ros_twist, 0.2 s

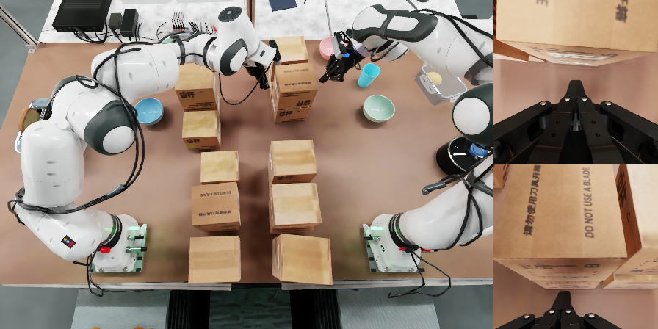R 584 -283 207, -5 50 -87, 99 10 1, 0. L 555 -52 208, 4 -34 -94, -98 -17 2, 1. Camera -96 15 1025, 36 1 -93, 0 -100 -1

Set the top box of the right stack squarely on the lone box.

right_twist: {linear: {x: 0.000, y: 0.000, z: 0.000}, angular: {x: 0.00, y: 0.00, z: 0.00}}
right_gripper: {position: 0.000}
left_twist: {linear: {x: 0.000, y: 0.000, z: 0.000}, angular: {x: 0.00, y: 0.00, z: 0.00}}
left_gripper: {position: 0.000}
